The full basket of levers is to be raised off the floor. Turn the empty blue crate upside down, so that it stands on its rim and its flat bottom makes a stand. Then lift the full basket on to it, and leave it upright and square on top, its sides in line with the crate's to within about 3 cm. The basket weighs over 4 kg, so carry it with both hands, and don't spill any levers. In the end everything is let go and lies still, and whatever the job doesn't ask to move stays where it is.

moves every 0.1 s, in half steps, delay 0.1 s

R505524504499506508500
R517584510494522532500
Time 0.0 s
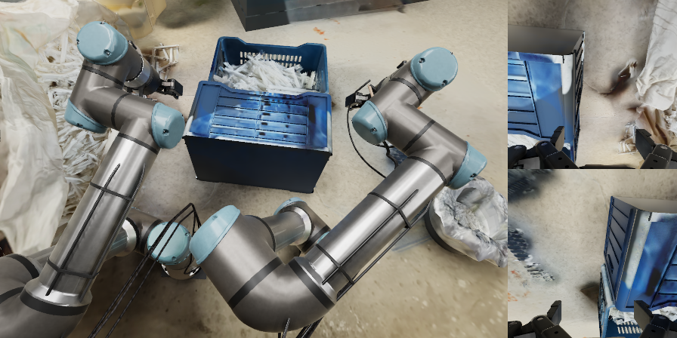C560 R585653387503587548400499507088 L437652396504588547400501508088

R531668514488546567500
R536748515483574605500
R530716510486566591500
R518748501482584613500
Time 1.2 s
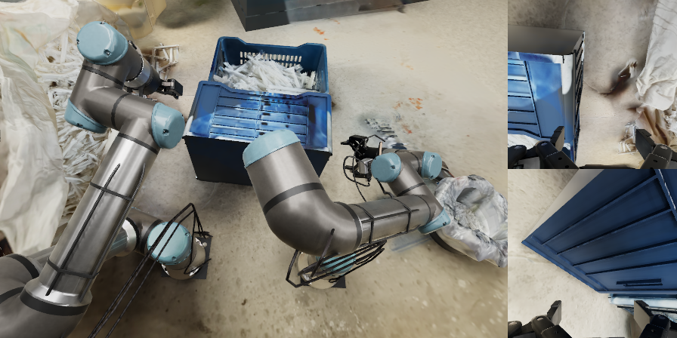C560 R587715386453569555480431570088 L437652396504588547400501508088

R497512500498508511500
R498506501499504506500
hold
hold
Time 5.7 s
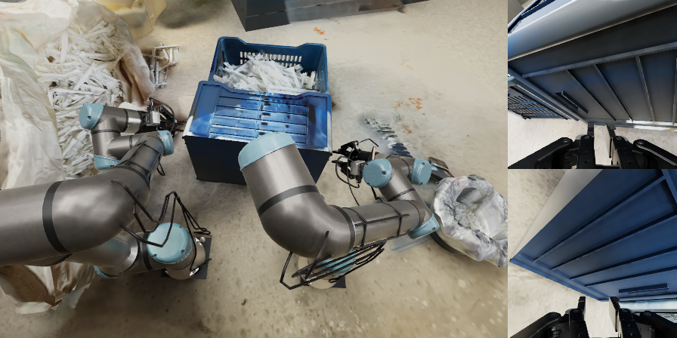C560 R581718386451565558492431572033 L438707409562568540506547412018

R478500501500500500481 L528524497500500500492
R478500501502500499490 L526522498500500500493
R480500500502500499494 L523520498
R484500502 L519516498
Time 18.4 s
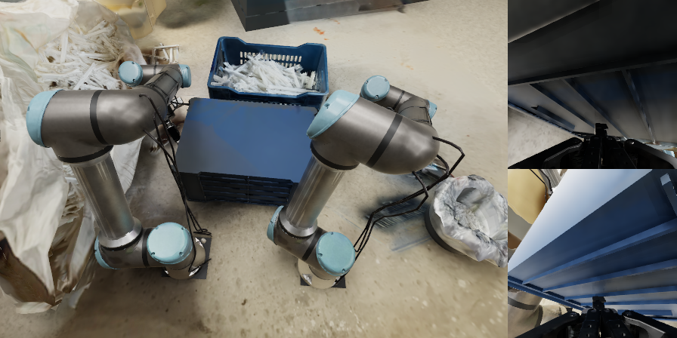C560 R563714378439552440489569571000 L440719392550548428513413452000

R497506510 L507504510
R497506510 L506504508
R497506510 L506504508
R496506508 L506504508
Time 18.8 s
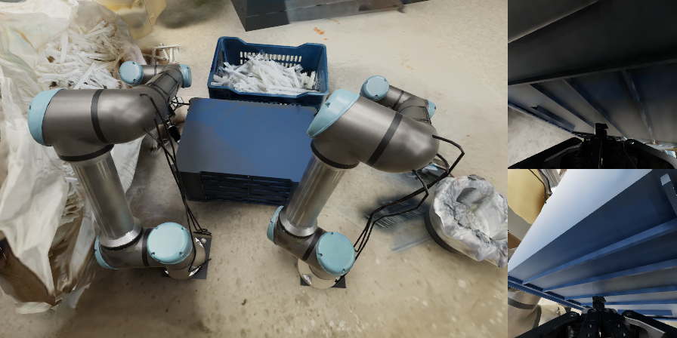C560 R563715379439552440489569571000 L440720393550548428513413452000

R496506508 L506504508
R498506507 L506504508
R498506507 L506504508
R498506507 L506504505
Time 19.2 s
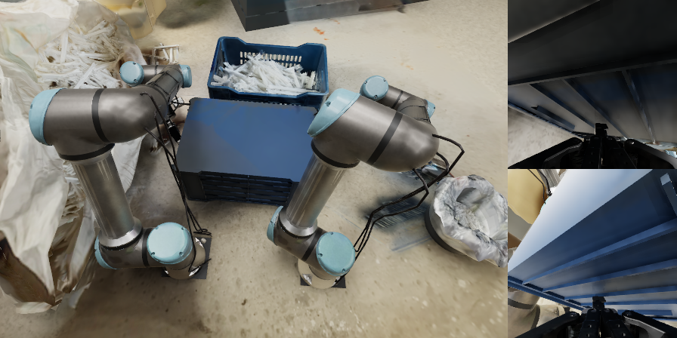C560 R563716380439552440489569571000 L440720394550548428513413452000

R498506507 L506504505
R499506506 L506504505
R499504506 L504502505
R501504504 L502502503
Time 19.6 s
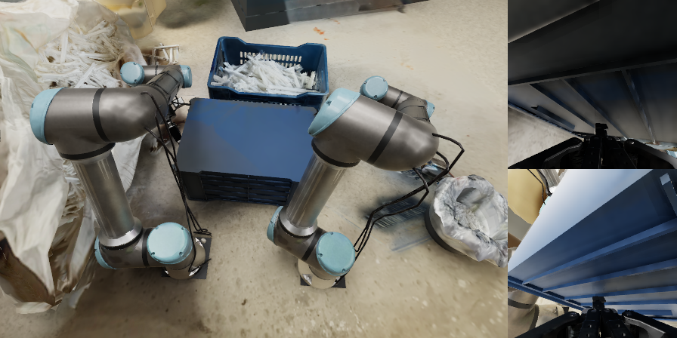C560 R564717380439552440489569571000 L440721394550548428513413452000

R502502503
R501502502
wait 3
R507502502 L494500502
R513502500 L490500503
R534482502 L469480508
R554462505 L450460513
R553452508503494498500 L450450517504508499500
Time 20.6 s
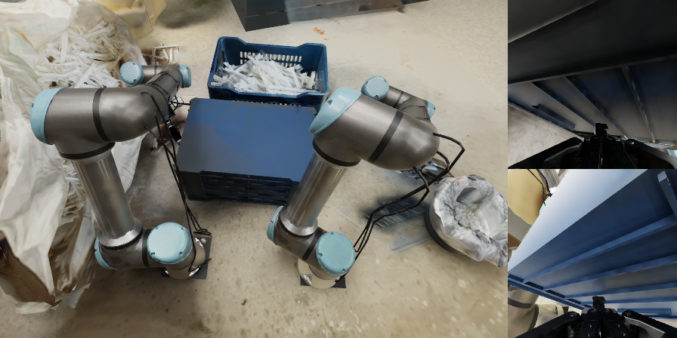C560 R565716381438551440489569571000 L439721395550548428513413452000

R547450512509488498500 L456448518509516498500
R537452512515484496500 L466452518514524499500
R529454516518480497500 L473454518519528498500
R522456516521478494540 L480456520520530497540
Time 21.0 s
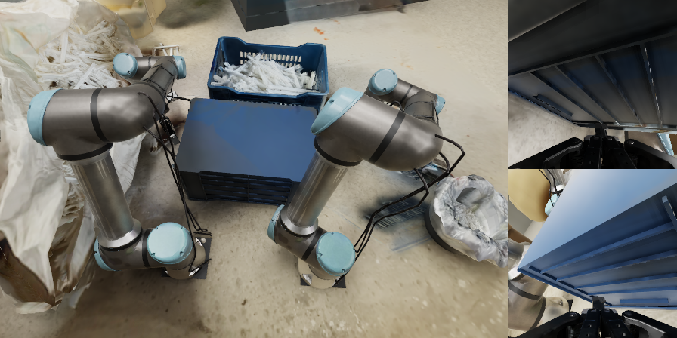C560 R571711382441553439487568573000 L434715397547549427510415449000

R519458518521476494540 L484456519523532498540
R517458520524474495540 L486456521523532498540
R517458520524474495540 L488456521525534496540
R516458521524474495534 L488456524525534496526
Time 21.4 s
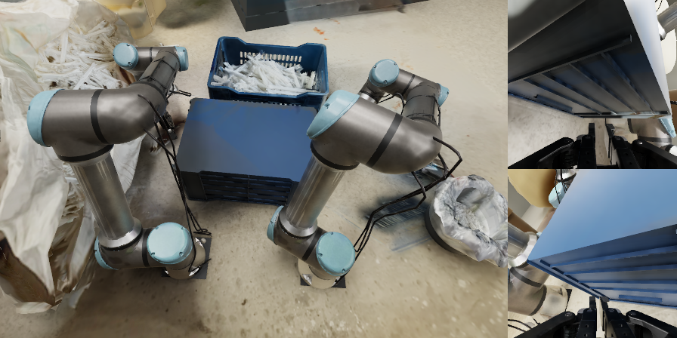C560 R573706384448560439481561577015 L431711399538556426502420441024

R517458522524474495520 L489456526525534496511
R515458524525474494506 L489456526525534496500
R516458525525474494500 L490456527525534496500
R515458526525474494500 L490456527525534496500
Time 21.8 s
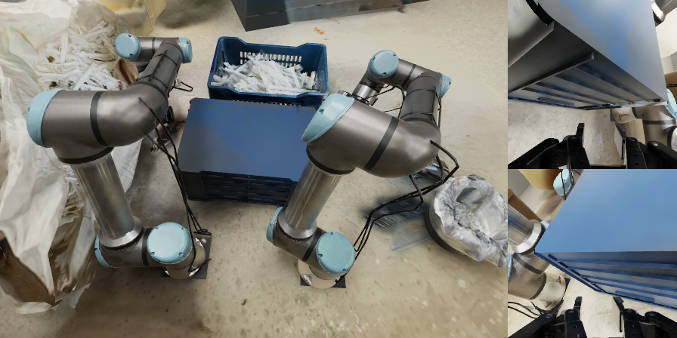C560 R575701386455566440473554580041 L430706402529562427492426433042

R515458526524474495500 L492456529525534496500
R514458529524474495500 L492456529525534496500
R514458529524472495500 L493456530525534496500
R513458530524472495500 L493456530525534496500
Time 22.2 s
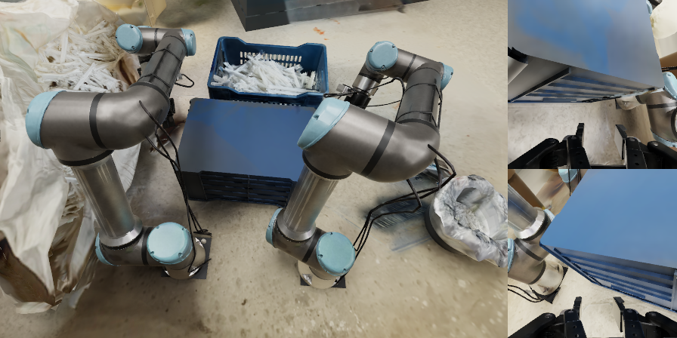C560 R576696389463573443466547582042 L429701405520569431482433428042

R513458530525472494500 L492456533525534496500
R513458530525474494500 L492456533525534496500
R514458532525474494500 L492454533525534496500
R512458533524474495500 L494454535525534496500
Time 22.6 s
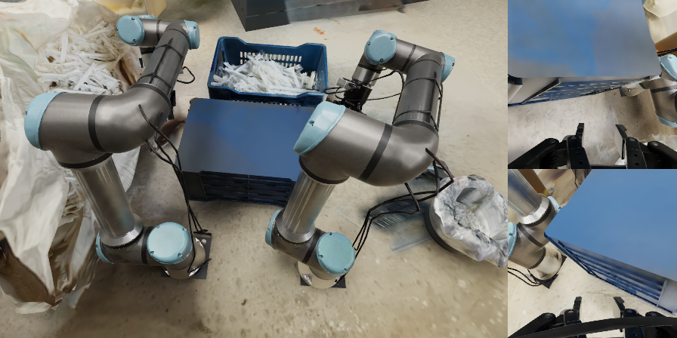C560 R577691393471579447458539582042 L428696409512576436470441425042

R514458535524474495500 L494454535525534496500
R512458536524474495500 L495456536525534496500
R512458536524474495500 L495456536525534496500
R512458536524474495500 L496456538525534496500
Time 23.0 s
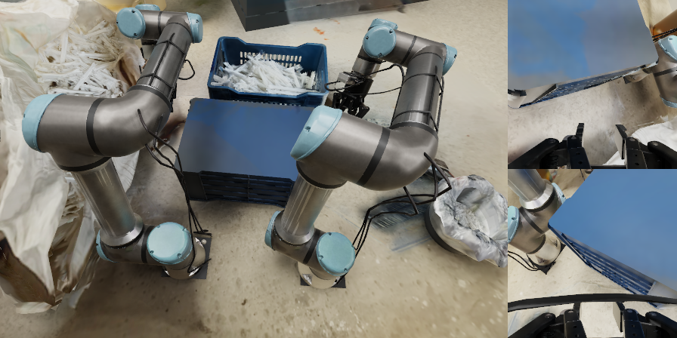C560 R579687397478585452450532580042 L427691413505582442459449424042

R512456536525474494500 L494456539525534496500
R510456537525474494500 L494454539525534496500
R512456539525474494500 L494454539525534496500
R512456539524472495500 L496454541523534498500
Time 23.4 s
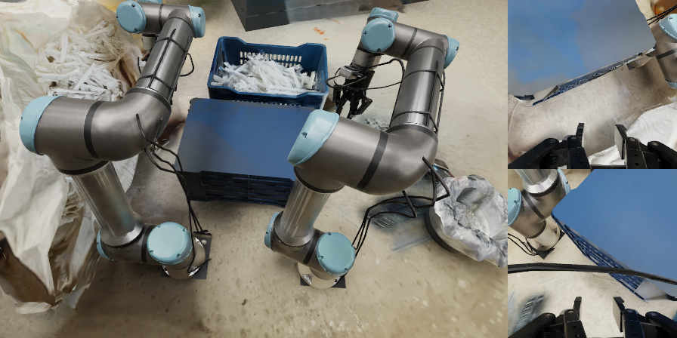C560 R580682401484590459442526577042 L426686418499587451448457426042

R513456540524472495500 L496454541523534498500
R513456540524472495500 L496456541525534496500
R511456542524474495500 L497456542525534496500
R508466531519480496500 L498464531520526497500
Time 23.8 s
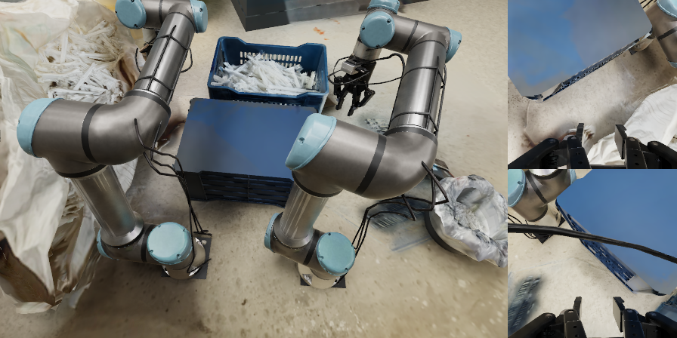C560 R581677406490594466434519572042 L426681422494591460437465431042

R506476521513486498500 L498474521513518498500
R504486512509492498500 L500484513507510500500
R503492508504496499500 L500490507504506499500
R502494503 L501492504
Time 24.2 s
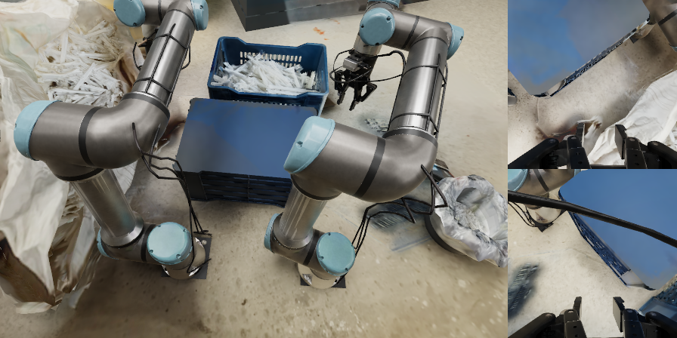C560 R582674408493596471429516569042 L425678425491594466431470434042

R502496503 L501494502
R501496502 L501494502
hold
hold
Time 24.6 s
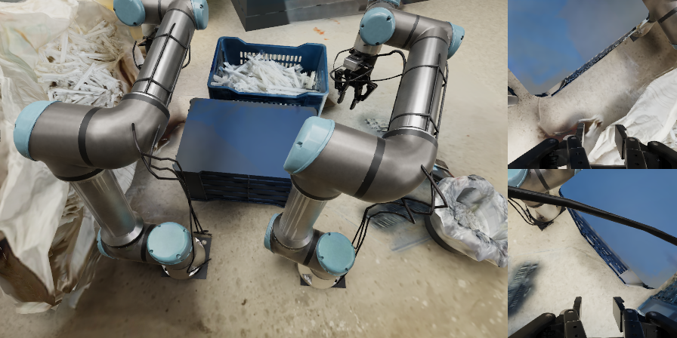C560 R582673409494596472429515569042 L426678426491594467430471435042

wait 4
L502504506500502500500
L512512526506508498500
L525522556515520494500
L544534595526534491500
L561544629535548486500
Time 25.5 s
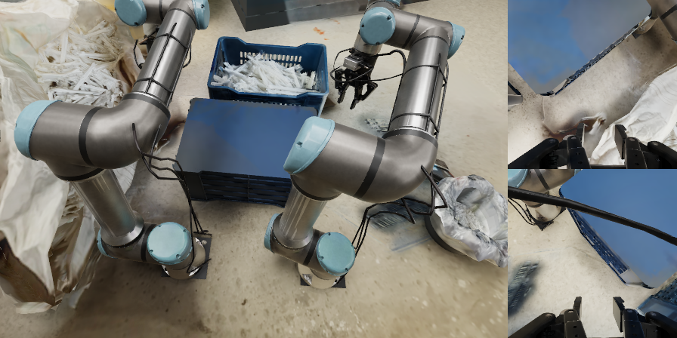C560 R582673409494596472429515569042 L427678429491595470428473436042

L580550657542560486500
L597548677549570486500
L611544689556576488500
L623536691558580491500
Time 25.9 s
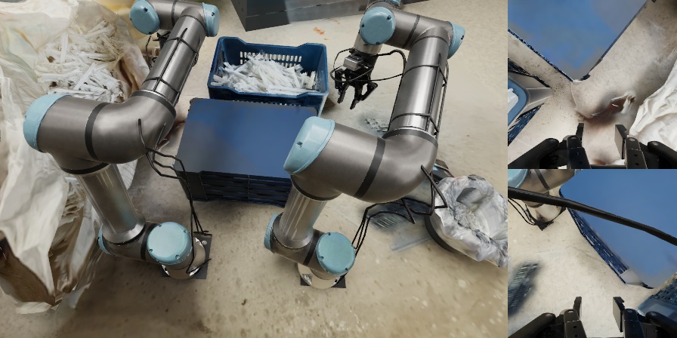C560 R582673409494596472429515569042 L434683443492599486416485448042

L629528686560580493500
L629518673559578496500
L626510655556572498500
L615504631550564500500
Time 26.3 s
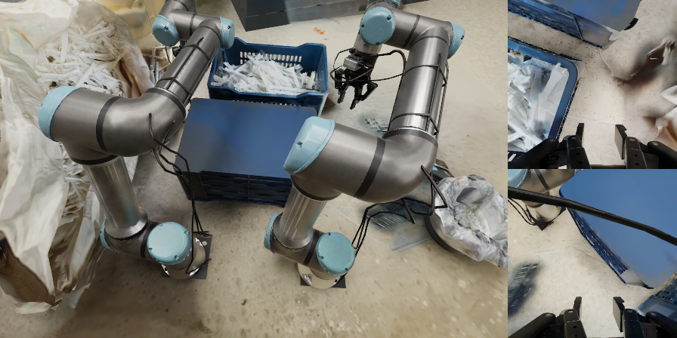C560 R582673409494596472429515569042 L450687469496599516402500481042

L598500604541554502500
L572498573531540502500
L548500547520526503500
L528502527511514502500
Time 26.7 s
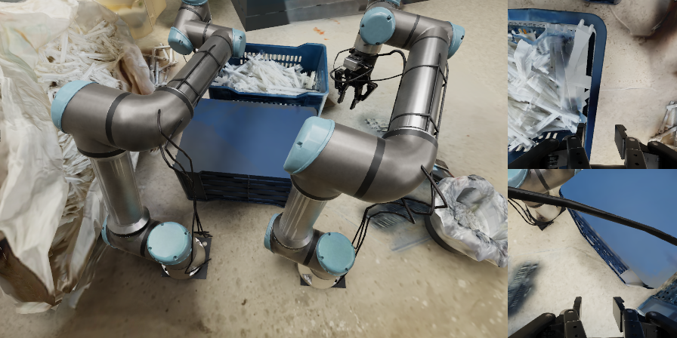C560 R582673409494596472429515569042 L463686482502594534400501504042

L514504515506508501500
L508506507
L502506503
L501506502
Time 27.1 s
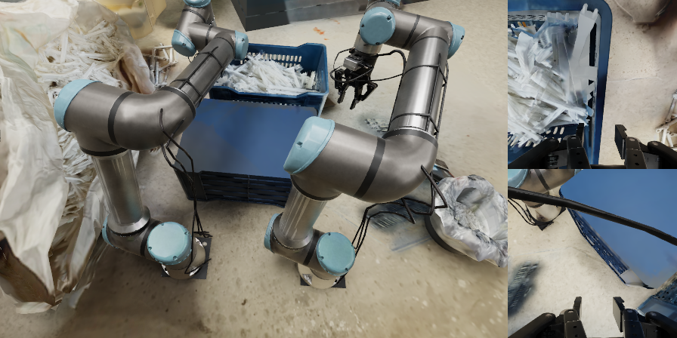C560 R582673409494596472429515569042 L465686485503593537400500509042

L500506500
L500504500
hold
hold
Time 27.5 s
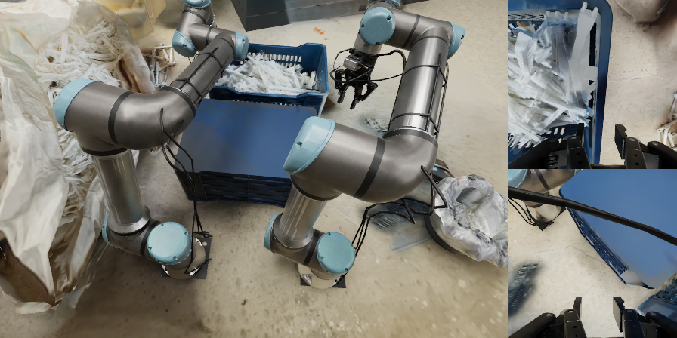C560 R582673409494596472429515569042 L465687485504593537400500509042

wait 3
R500504507503498500500
R503510528507492500500
R506522561517484500500
R508534597527476500500
R508544634536466498500
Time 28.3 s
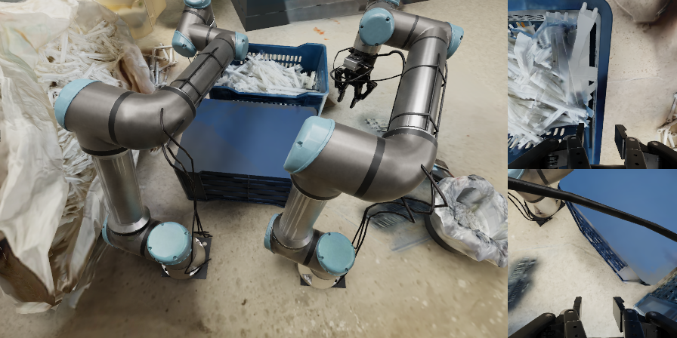C560 R583674412495597475427513567042 L465687485504593537400500509042

R508550664545456496500
R503552688551448494500
R499550703557442492500
R494546709558438491500
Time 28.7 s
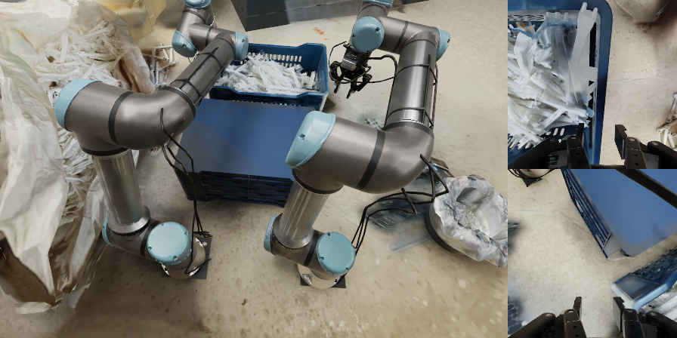C560 R584679427498599489418505558042 L465687485504593537400500509042

R487538707559436488500
R482530696556438485500
R477522680552442483500
R476516655547448482500
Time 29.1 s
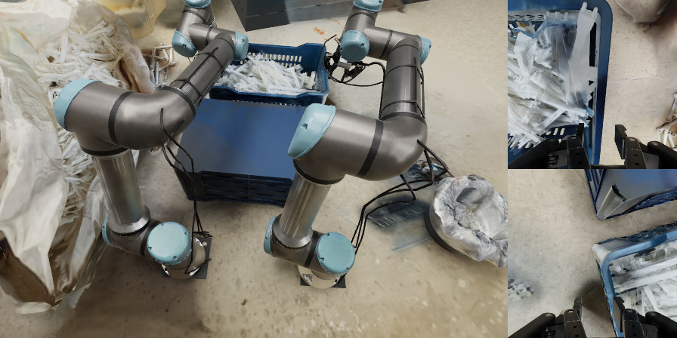C560 R583685455502599517405497532042 L465687485504593537400500509042

R476510625539456486500
R480506590529468488500
R486504558518478491500
R491504532511488494500
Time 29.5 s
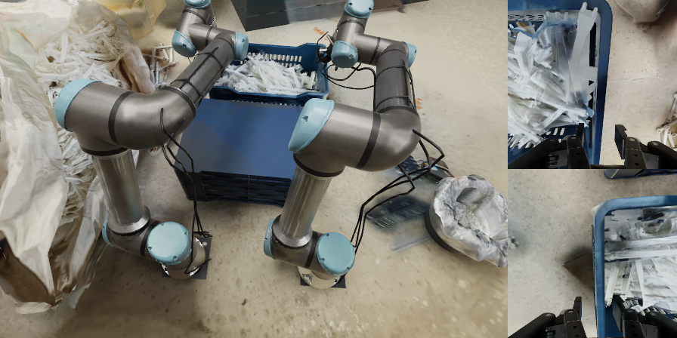C560 R580686471503594534401499513042 L465687485504593537400500509042

R495504516506494498500
R498504507
R498502504
hold
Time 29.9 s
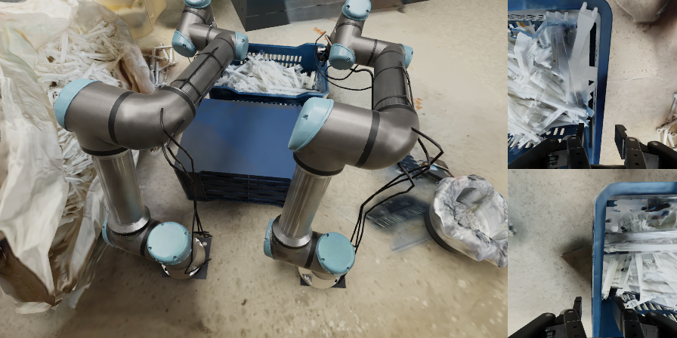C560 R580686474504593537400500509042 L465687485504593537400500509042

hold
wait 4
R501512502500500500495 L501512502500500500495
R501522504500500500495 L500522503500498500495
R500530507500500500495 L501532504500498500495
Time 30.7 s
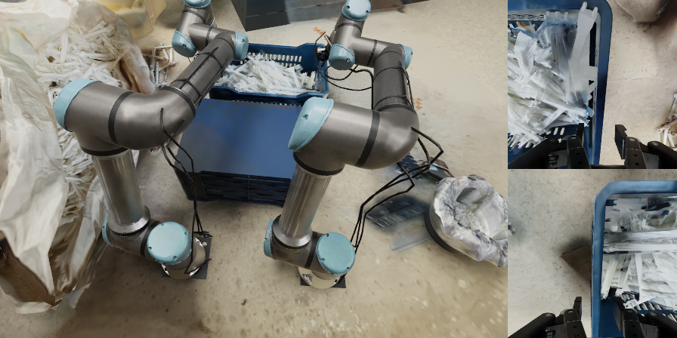C560 R579686474503593538400500509042 L465687485504593537400500509042

R500536507 L499538506
R500534507 L499540506
R500532507 L499538506
R498530507 L499536506
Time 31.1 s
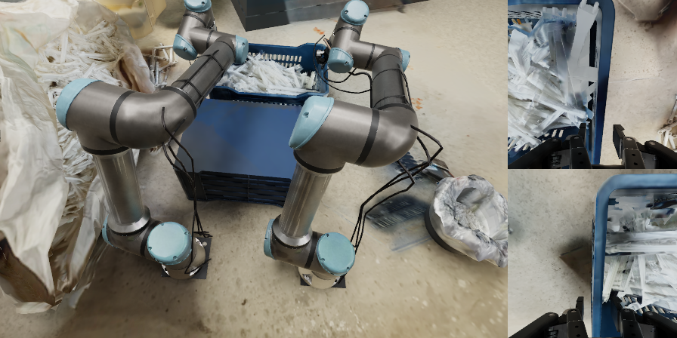C560 R580690475503593538400500509037 L465689485504593538400500509037

R498528507 L500534503
R498526507 L498532504
R499524506 L498530504
R499522506 L498528504
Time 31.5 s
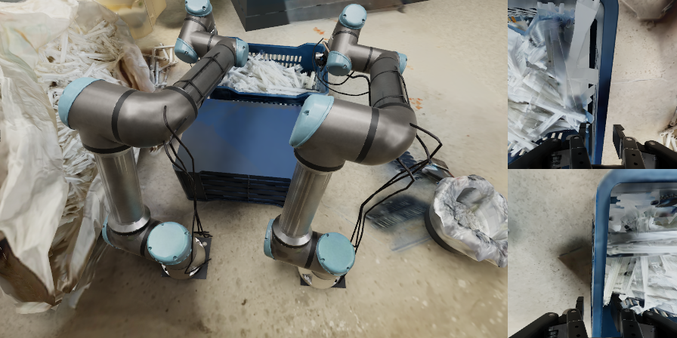C560 R580694476503593538400500509037 L465693486504593538400500509037

R501518504 L500526503
R500516503 L500522503
R500514503 L498522501
R500514503 L498520501
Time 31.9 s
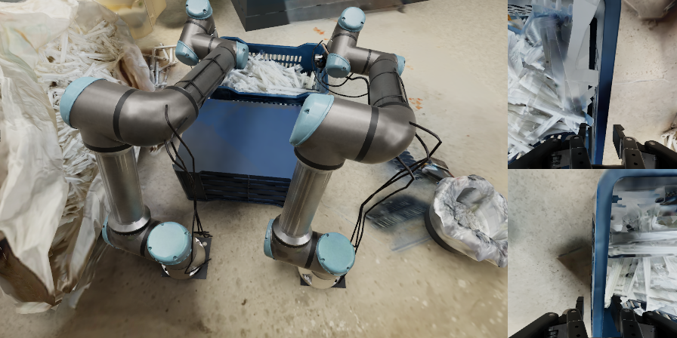C560 R580696477503593538400500509037 L465695486504593538400500508037

R500512503 L498520501
R500512503 L498518501
R500510503 L498518501
R500510503 L498516501
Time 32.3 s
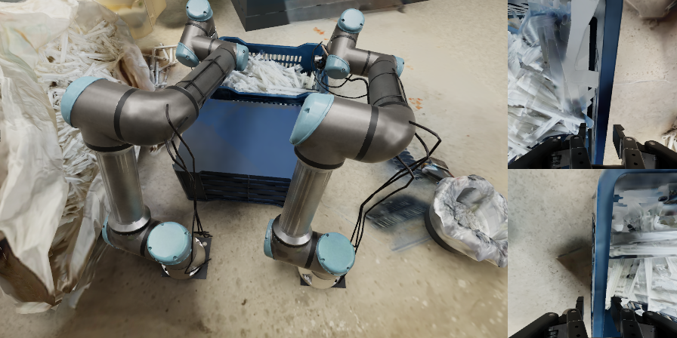C560 R580698477503593538400500509037 L465697487504593538400500508037

R498510501 L498516501
R498510501 L498514501
R498508501 L498514501
R498508501 L498514501
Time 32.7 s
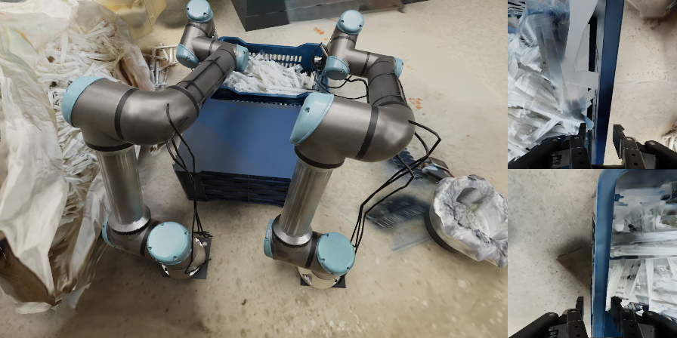C560 R580699477503593538400500509037 L465698487504593538400500508037

R500508503 L498514501
R500508503 L498514501
R500508503 L498516501
R498506501 L498514501
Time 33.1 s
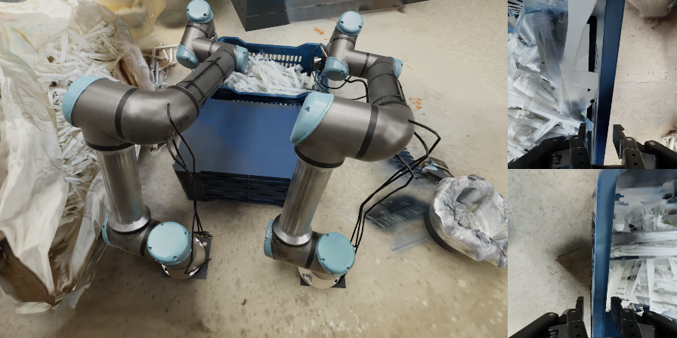C560 R579699477503593538400500509037 L465699487503593538400500508037

R500506500499498498491 L500512500498500501491
R500504500499498498491 L500512500498500501491
R500504500499498498485 L500510500498500501485
R500502500500500500485 L500508500498500501485
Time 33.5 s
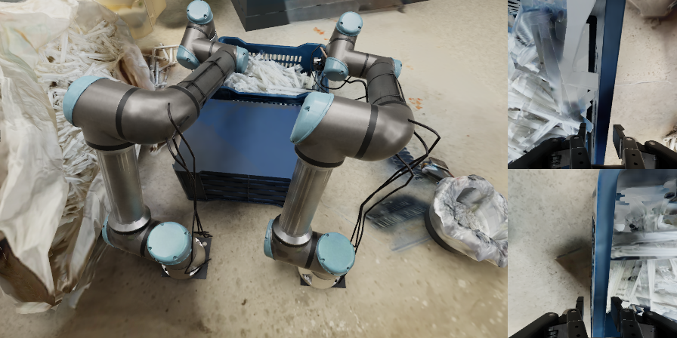C560 R579700478503593537400500509035 L465700487503593538400500508033

R500500500500500500485 L500506500500500500489
R500498500500500500490 L500506500500500500490
R500498500500500500490 L500504500500500500493
R500498500500500500493 L500502500500500500494
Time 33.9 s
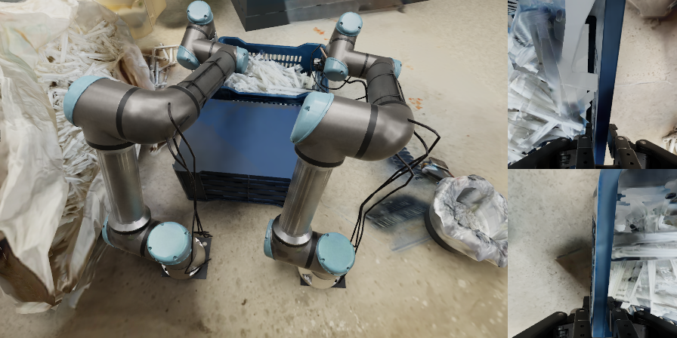C560 R579701478503593537400500508021 L465700487503593537400500508020

R500498500500500500480 L500500500500500500482
R500498500500500500483 L500498500500500500482
R500498500500500500483 L500498500500500500485
R500498500500500500485 L500498500500500500485
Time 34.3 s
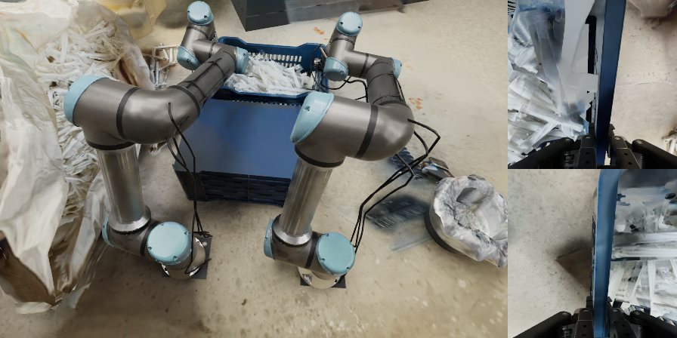C560 R579701478503593537400500508014 L465701487503593537400500508015

R500498500500500500486 L499498498500500500486
R500498500500500500486 L499498498500500500486
R500498500500500500486 L499498498500500500486
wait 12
R500496503 L500494500
R500492503 L500490500
R501488504 L500486503
R499484506 L500484503
R500482507 L501480504
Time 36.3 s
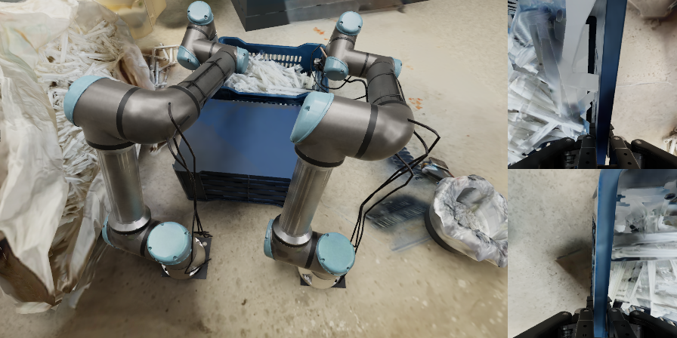C560 R579701477503593536400500508014 L465701487503593537400500508014

R502480509 L500478507
R500464507 L500462507
R500452507 L500448507
R501424504 L501422504
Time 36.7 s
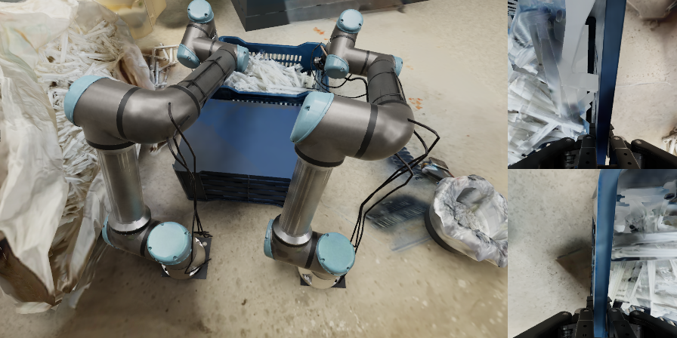C560 R580699478503593536400500508014 L465700487503593536400500508014

R500400503 L500398503
R499364498 L499362498
R498340494 L498336494
R497322490 L497318490
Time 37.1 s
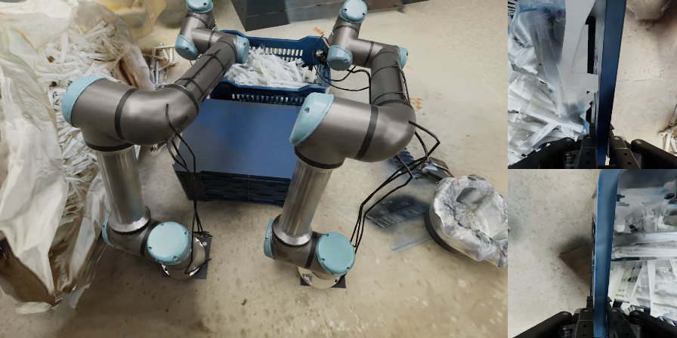C560 R580690478503593536400500508014 L465691487503593536400500509014

R497354490 L497350490
R496348485 L496344485
R495344484 L495338484
R496328481 L494322479
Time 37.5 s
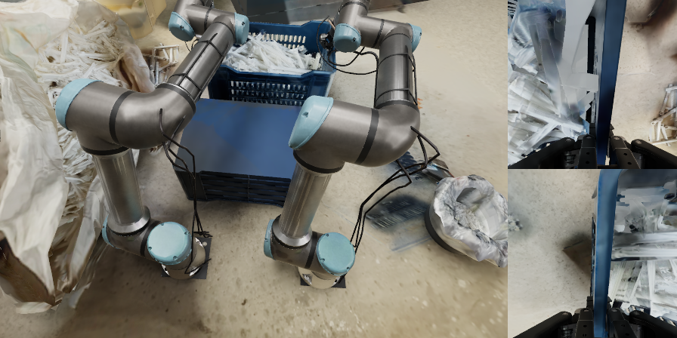C560 R579673477503593536400500508014 L465673486503593536400500509014

R496358485 L497352482
R496350481 L496346478
R495346476 L495340474
R492332463 L492328463
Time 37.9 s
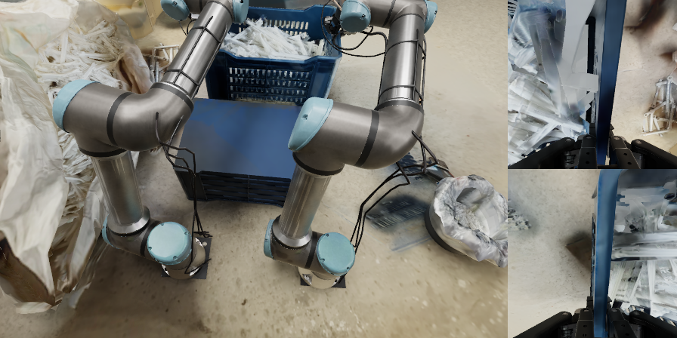C560 R579658475503593536400500508014 L464658484503593536400499508014

R493362468 L493358468
R492358459 L492352459
R488364441 L488358441
R485360424 L484356422
